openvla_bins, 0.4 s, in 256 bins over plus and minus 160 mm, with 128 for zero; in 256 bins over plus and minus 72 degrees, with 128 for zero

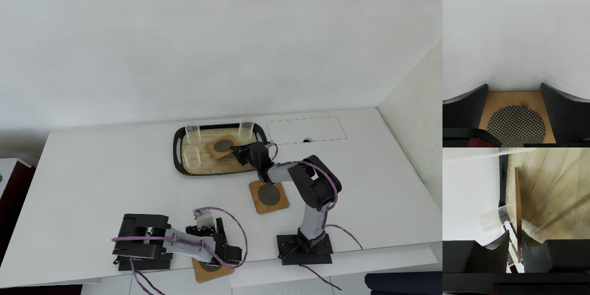R 59 7 1034, -42 -45 79, 19 81 56, 18. L -61 352 888, -18 -14 97, 97 -21 14, 86. Camera 962, 1 -51 -86

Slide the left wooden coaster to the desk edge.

129 139 141 98 141 119 118 125 115 121 128 128 128 254
